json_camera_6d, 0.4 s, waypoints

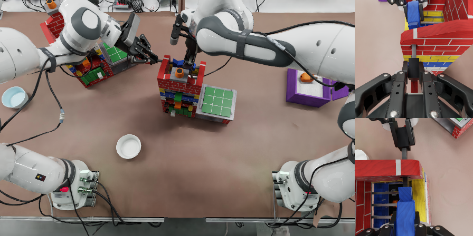R 33 -215 864, -26 41 87, 19 -86 47, 27. L -100 -242 872, 72 36 60, -19 93 -32, 19. Camera 1063, 0 -32 -95
{"right": {"position": [0.033, -0.215, 0.864], "rotation": [-0.945, -0.293, -0.146, 0.195, -0.862, 0.467], "gripper": 0.027}, "left": {"position": [-0.100, -0.242, 0.872], "rotation": [0.666, -0.112, -0.737, -0.195, 0.928, -0.318], "gripper": 0.019}}

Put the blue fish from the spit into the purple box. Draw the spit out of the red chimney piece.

{"right": {"position": [0.034, -0.215, 0.865], "rotation": [-0.946, -0.293, -0.142, 0.196, -0.861, 0.470], "gripper": 0.000}, "left": {"position": [-0.149, -0.251, 0.875], "rotation": [0.673, -0.106, -0.732, -0.199, 0.927, -0.317], "gripper": 0.000}}
